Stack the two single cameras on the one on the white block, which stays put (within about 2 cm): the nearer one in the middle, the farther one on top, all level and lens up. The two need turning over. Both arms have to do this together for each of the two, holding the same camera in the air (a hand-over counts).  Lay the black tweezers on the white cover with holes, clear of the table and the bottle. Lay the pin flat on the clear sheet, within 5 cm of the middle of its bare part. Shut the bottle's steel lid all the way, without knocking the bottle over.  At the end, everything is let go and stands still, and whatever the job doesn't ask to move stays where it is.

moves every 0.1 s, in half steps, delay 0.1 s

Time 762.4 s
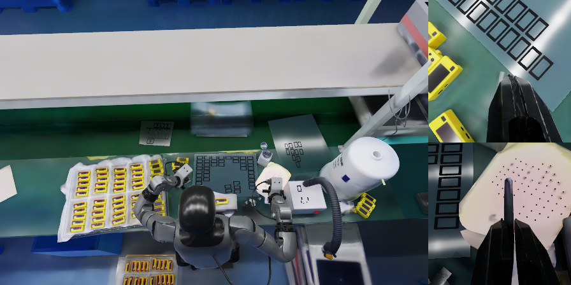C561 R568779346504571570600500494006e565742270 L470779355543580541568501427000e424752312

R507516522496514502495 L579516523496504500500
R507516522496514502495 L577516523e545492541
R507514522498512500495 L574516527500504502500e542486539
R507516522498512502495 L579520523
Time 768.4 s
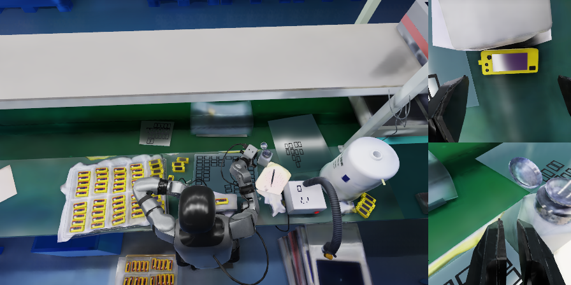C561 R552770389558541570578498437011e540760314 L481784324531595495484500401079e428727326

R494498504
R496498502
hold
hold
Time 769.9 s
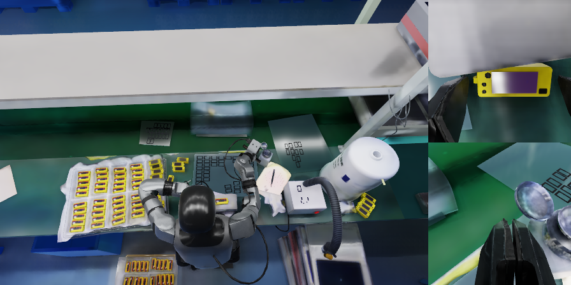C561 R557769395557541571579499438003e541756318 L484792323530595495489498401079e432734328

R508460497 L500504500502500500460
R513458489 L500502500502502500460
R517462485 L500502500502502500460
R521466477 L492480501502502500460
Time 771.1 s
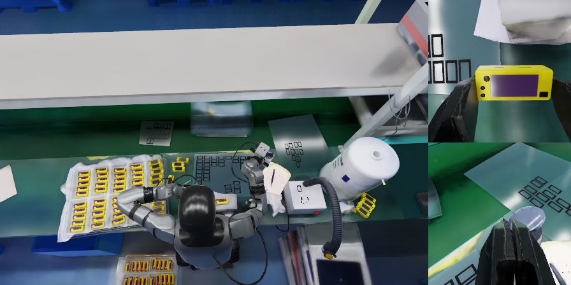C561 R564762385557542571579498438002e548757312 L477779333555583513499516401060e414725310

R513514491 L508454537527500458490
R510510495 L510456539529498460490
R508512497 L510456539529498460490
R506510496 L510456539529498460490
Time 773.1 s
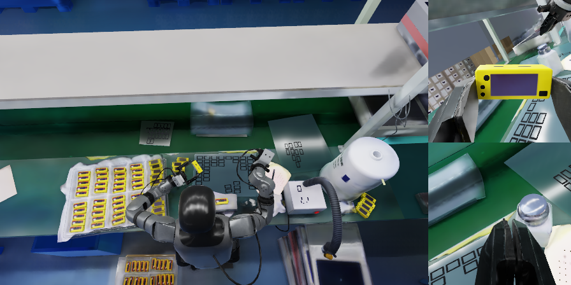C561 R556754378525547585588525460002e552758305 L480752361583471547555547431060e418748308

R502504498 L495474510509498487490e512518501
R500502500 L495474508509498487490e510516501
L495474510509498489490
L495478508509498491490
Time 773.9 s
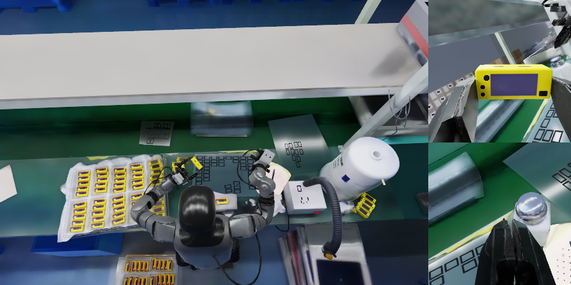C561 R556755377525547584588525460002e553758305 L479748363579460547561545435060e421752309

L498486502
L498486502
L498486500
L498488500
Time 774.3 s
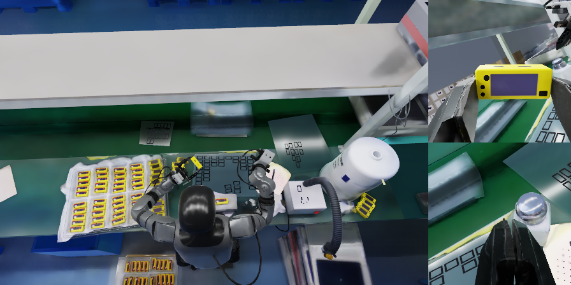C561 R556755377525547584588525460002e553758305 L479747363579459546561545435060e422752309

L498490500
L498492500
L500496500
hold
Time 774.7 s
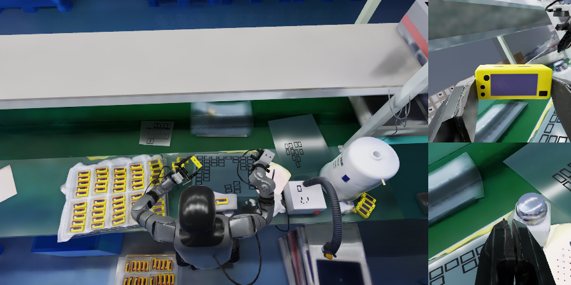C561 R556755377525547584588525460002e553758305 L479746363578458546562545435060e422751309

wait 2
R498502500e500500500
R492504503500496502500e498502500
R480510507500490506500e496502500
R467516512499482510500e494506500
R451524515501476514500e490508499
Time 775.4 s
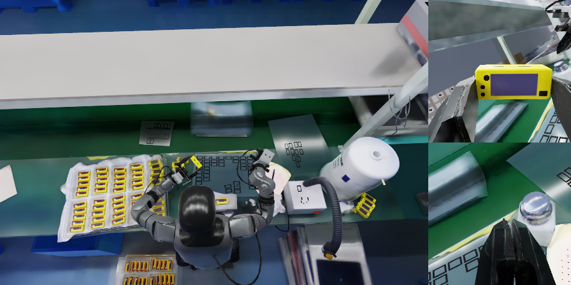C561 R554755378521547585589527463002e552758305 L479746363578458546562545435060e422751309

R441528516501470518500e488510497
R431528514501468520500e486510497
R423532511500464524500e486512497
R411530506502460528500e484512497
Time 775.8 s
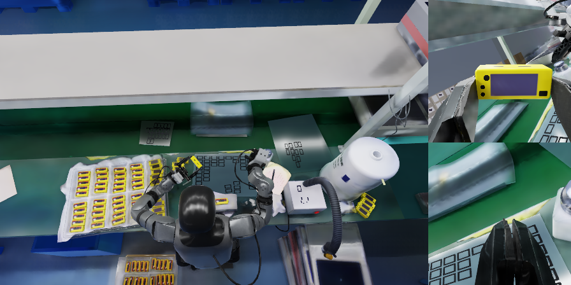C561 R542759381497547588590540482002e550759305 L479746363578458546562545435060e422751309

R406530502502456532500e482514495
R400526496502454534500e482514497
R396520489504454536500e480514497
R393514481503454540500e480514495
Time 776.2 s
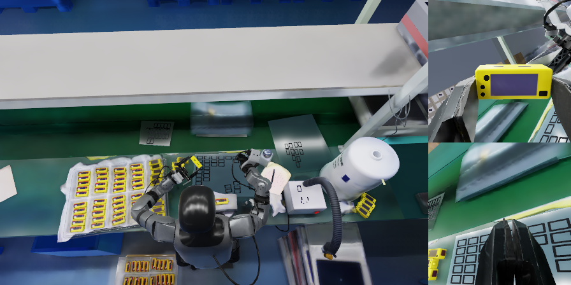C561 R528763381469542585583555502002e547761304 L479746363578458546562545435060e422751309

R395508473505452542500e478514495
R398500467505452544500e478512495
R402494462505454546500e478512495
R409488454505456546500e478512495
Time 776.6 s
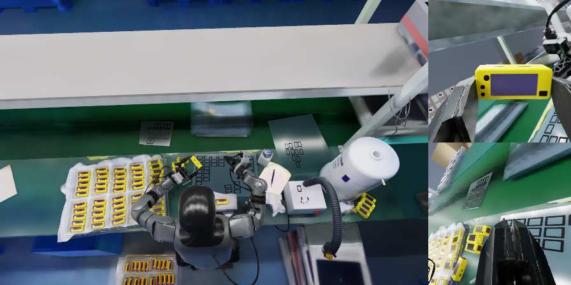C561 R510763378438527574562574525002e544763304 L479746363578458546562545435060e422751309

R415482450505458548500e476512494
R425476449505460548500e478510495
R433472448503462546500e478510497
R443472448503464544500e480508497
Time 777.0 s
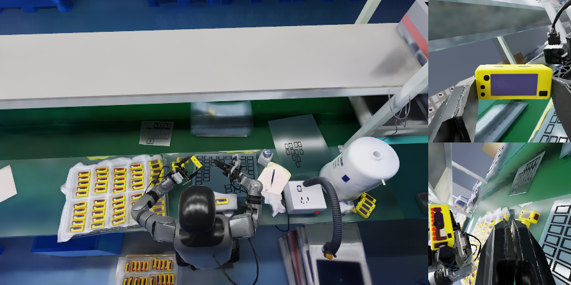C561 R496759369416501555528587540002e540765303 L479746363578458546562545435060e422751309

R453470449503466544500e480508497
R463472454503470540500e482506495
R471474458502474538500e484506495
R476476462502478532500e486506495
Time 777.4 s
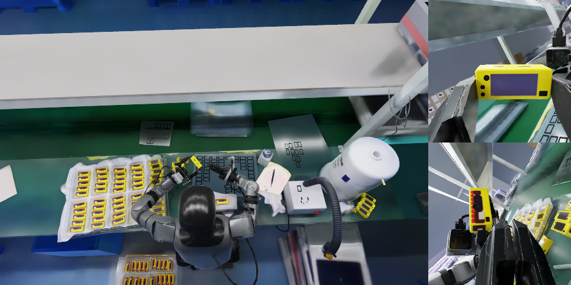C561 R490754363411481542502589545002e537766303 L479746363578458546562545435060e422751309

R482480469500482526500e488506495
R486486473501486520500e490504495
R489492481499490514500e492504495
R491496487499494508500e494502496
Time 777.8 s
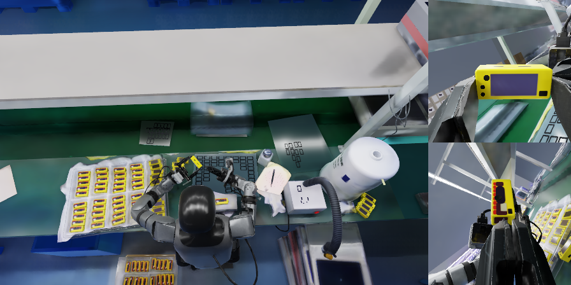C561 R488751359411468533485588545002e536767303 L479746363578458546562545435060e422751309

R493498492500496506500
R493498492
R492498494
R492498494
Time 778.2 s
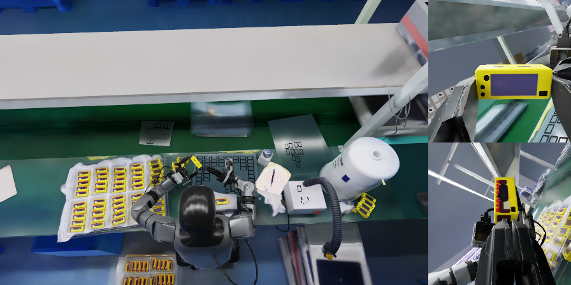C561 R488751358412467533483588545002e536767302 L479746363578458546562545435060e422751309

R494498494
R498498496
R498496498
R498496498
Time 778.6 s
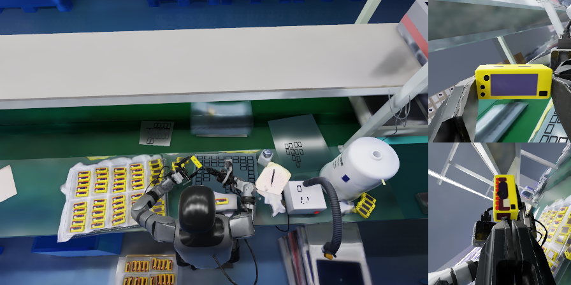C561 R487751358412466532483588544002e535767302 L479746363578458546562545435060e422751309

hold
hold
hold
hold
R500500500500500500540
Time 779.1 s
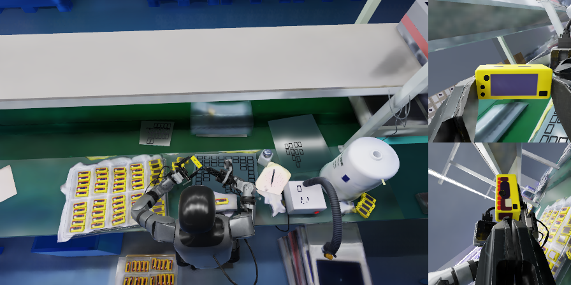C561 R487751358412466532482588544002e535767302 L479746363578458546562545435060e422751309

R500500500500500500540
R500500500500500500534
R500500500500500500515
R500500500500500500506
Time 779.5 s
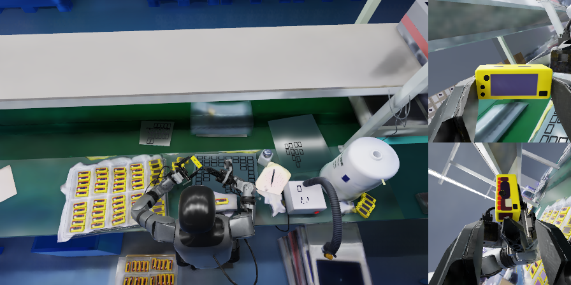C561 R487751358412466532482588544046e535767302 L479746363578458546562545435060e422751309

hold
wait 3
R496496502
R490490503498502502500
R484488507
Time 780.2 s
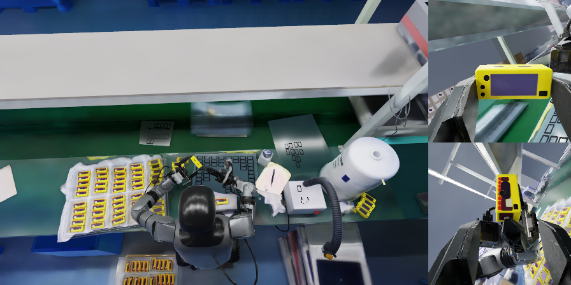C561 R486750358412466532482588544050e534767302 L479746363578458546562545435060e422751309

R479486511
R477490513500502498493
R475490512500502498493
R477492513500502498491
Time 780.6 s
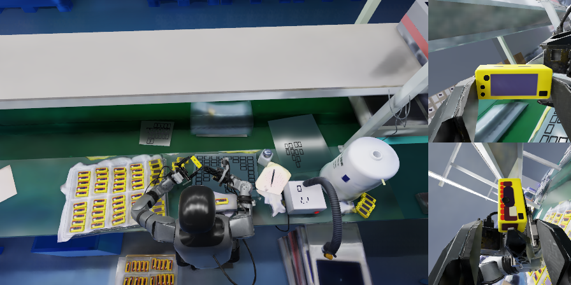C561 R483748359412465533482588544046e532767303 L479746363578458546562545435060e422751309

R477492511500500500494
R484494507500500500494
R488498507
R492502503498500498463
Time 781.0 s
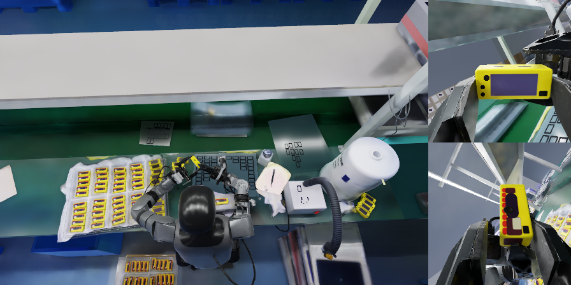C561 R480747360412465533482588544036e529767305 L479746363578458546562545435060e422751309

R496502504500500498464
R498500500500500500476 L500504502
R498500500500500500476
R498498502500500500476
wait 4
L500502500500500500520
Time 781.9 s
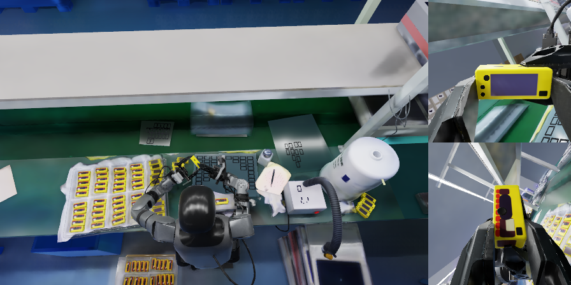C561 R479747361412466534483588544025e529767305 L479745363578457546562545436060e422751309

L500502500500500500520
L500500498500500500517
L498496496
L498496496
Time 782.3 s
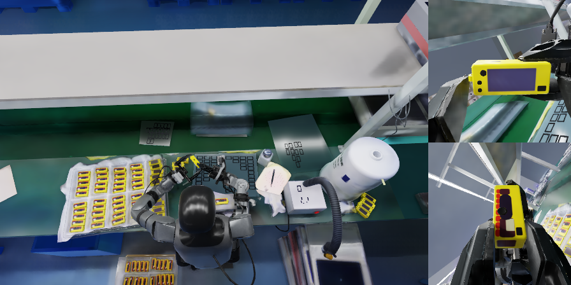C561 R479747361412466534483588544024e529767305 L479746364578459546562545435078e422751309

L498496498
L498496500
R518506495508498495490 L475506488493500514500
R537512488517494487490 L451516477486502529500
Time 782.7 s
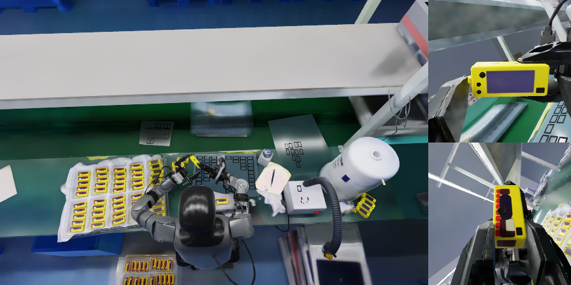C561 R479746361412465533482588544024e530767305 L479746363579459546561545435078e421750309

R541518481523492479490 L449526477479502539500
R532520476525492478490 L465532484476504537500
R522518471527492480490 L476538492475504539500
R520516469527492478490 L478538499475502541500
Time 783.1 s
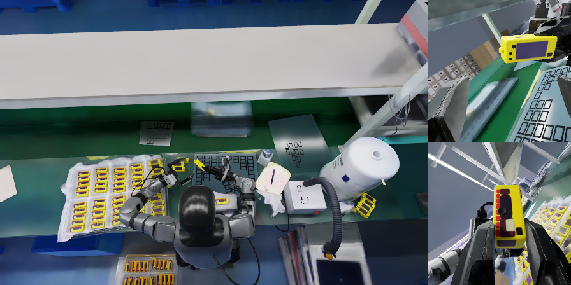C561 R485749357408470524487583554024e537765306 L470750359586482548549551430078e413740303

R520516469527492478490 L480540499477502541500
R520516467529494478490 L476542498475502543500
R520516469529494478490 L476542498475502543500
R520514469530494476490 L474542500475500543500
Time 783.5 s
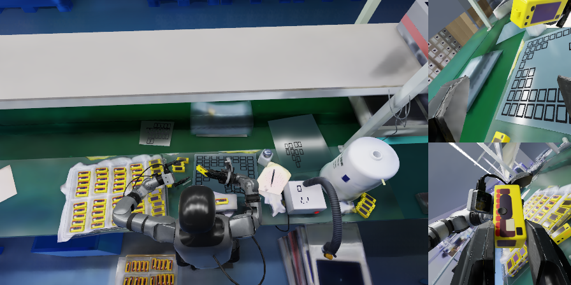C561 R488751350403479513493573568024e544763303 L466757359588514546532553422078e410731301

R522514471530494476490 L474544498475500543500
R522516471529494478490 L472544498475500543500
R522516471531494478490 L470542498477500543500
R522516471532494476490 L470542498477500545500
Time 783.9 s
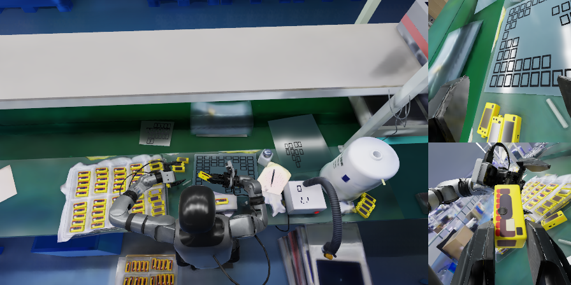C561 R491753345401488506497564577024e549762301 L463762358583538542520550416078e409726300

R522516471532494476490 L468544498477500547500
R524516471530494476490 L468544498477500547500
R524516473531494478490 L466544498477500547500
R524514473532494476490 L464544498477500545500
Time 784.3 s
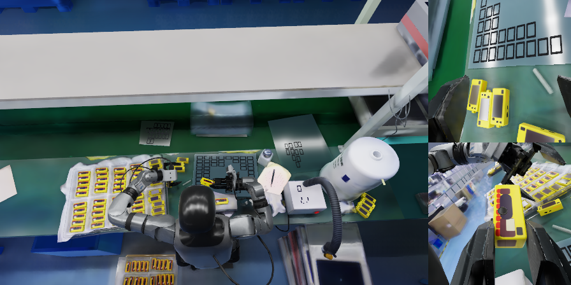C561 R494756339400500499499550586024e553760298 L458768358570562534506543410078e410724301

R524516473532494476490 L466542498477500545500
R526516474532494476490 L464540498477498547500
R528518476532494476490 L464538498479498547500
R529518478532494476490 L464536498479500547500e512516531
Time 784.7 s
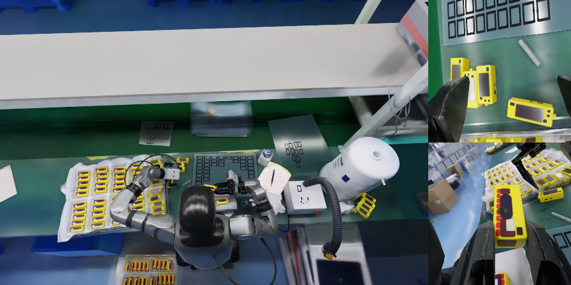C561 R497758333401512493498536593024e557757294 L454775357552582524495531405078e411724305

R531520478534496476490 L464534500479500547500e516518535
R531522478534496476490 L466524506483500547500
R531520482532496476490 L463518508485498543500
R529518486529496478490e524472475 L466520506485496539500
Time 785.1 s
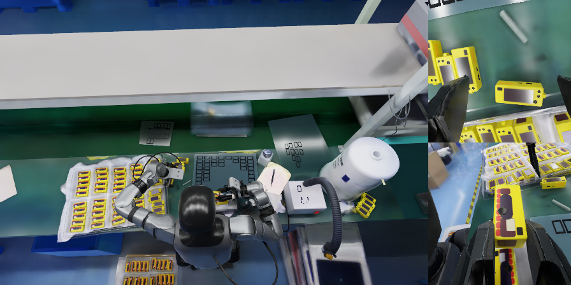C561 R500761328403524491496521598024e560754289 L450780356530595511485516402078e414726310

R525516490523498481490e521472479 L470520504488496533500
R518510497517500487490 L478512505493496522500
R512508499515500491490 L480508505495496518500
R516510499513500489490 L482506507495498516500
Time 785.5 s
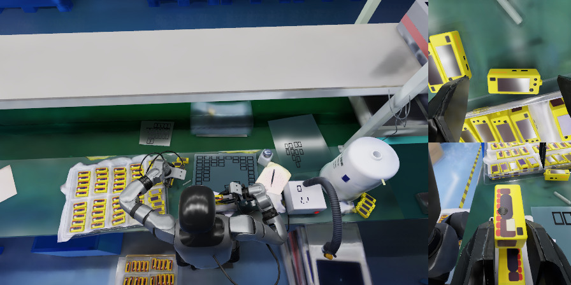C561 R503763325406532490493511599024e563751285 L447783355514599504483506402078e416727315

R518512497513502489490 L486504507497498516500
R518510499513502487490 L484504507497498516500
R516510499513500489490e515476489 L486504507497498516500
R516510499513500489490e515474491 L486504507497500516500
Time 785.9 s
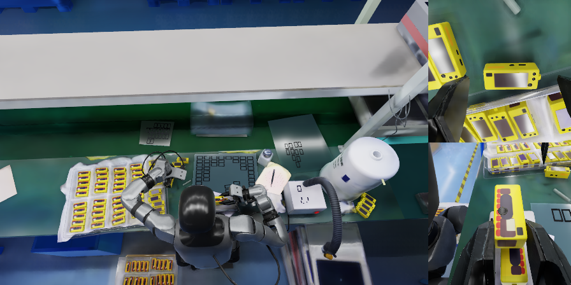C561 R504764323407537491492505600024e564750284 L445785355506600500482501402078e418727317

R514508499509502491490 L486504507497498514500
R510504503504504494490 L490500507499498508500
R510504505504504494490 L491498509
R510502507504504496490 L493496510
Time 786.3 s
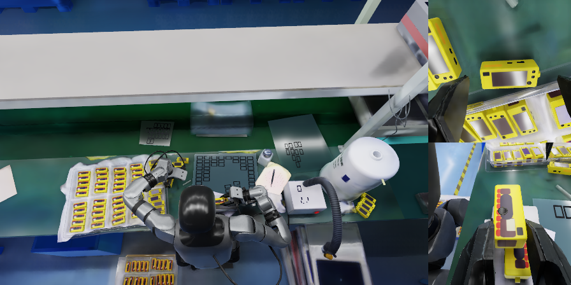C561 R505765322408539491491503600024e565748283 L444786355501600497482498402078e419727319

R510502507504504496490 L495496510
R510504507502504496490 L495496508
R508504505 L496496506
R506504504 L498498504
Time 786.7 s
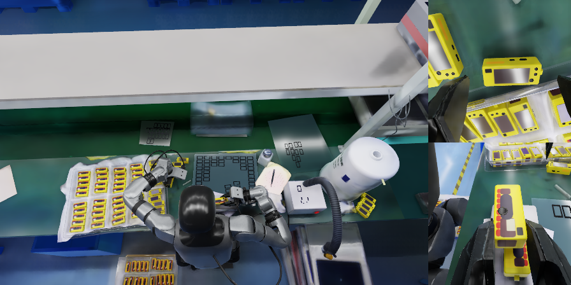C561 R506765322408539492492502600024e565747283 L444786356501600498483498402078e419727319

R504502504
R502502502
hold
hold
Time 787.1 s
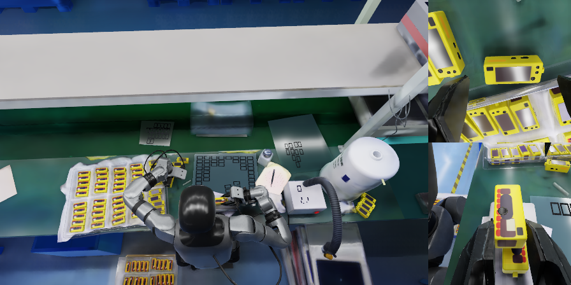C561 R506766323409540493493501600024e565747282 L444785356500600499483499401078e420727319

R508510506500502502490 L500508500500498502500
R515518511502504506490 L498518498500494502500
R515522511500504506490 L496528498
R512522507 L496534498
R506520502 L498532498
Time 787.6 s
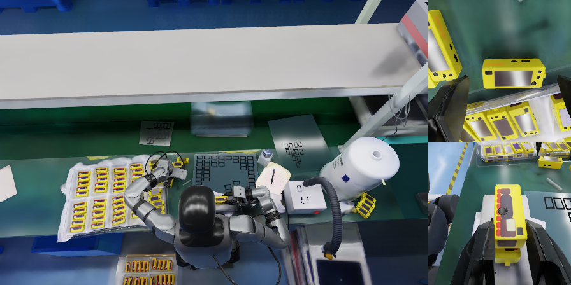C561 R509768325408539496496501600024e564749282 L444788356500600498485498401078e420728319

R500516500e504494504 L498528498
R496510496e506490504 L498520498
R496506496 L500516498
R496504498498500502523 L500510498500502500460
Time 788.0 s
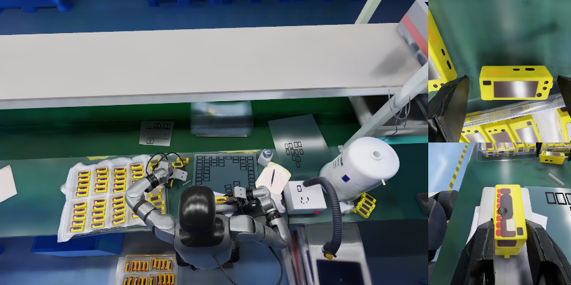C561 R509771325408538495495500600024e565748282 L443792356499600499486499401078e420730320

R498504498498500500523 L500508498500502500460
R498504498498500500519 L500504496500500500460
L500504498500500500460
L498504498500500500460
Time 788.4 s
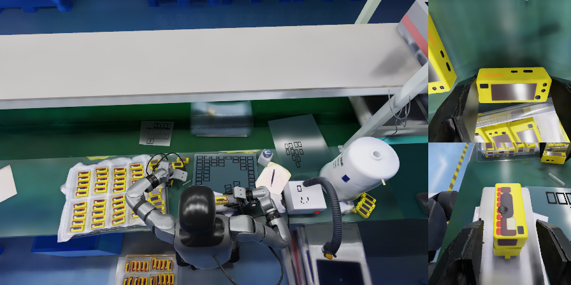C561 R509771325408538495495501600046e565748282 L443793356499600499486499401060e420731320

L498504498500500500460
L498504498
L498504498
L498504498
L498504498
L498504498
R504472500 L500478500502500494490
R508446501 L504452500505498488490
R501444512489502509509 L518442501512496475490
